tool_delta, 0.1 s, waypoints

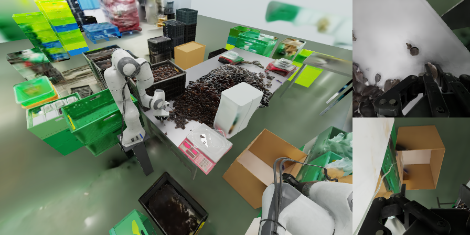R 491 595 138, 37 88 31, -60 -2 80, 87. L -143 978 836, -1 99 -13, -100 0 4, 13. Camera 994, 0 74 67, 100 0 0

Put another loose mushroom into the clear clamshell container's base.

R500500500500500500501 L497501485500500499501
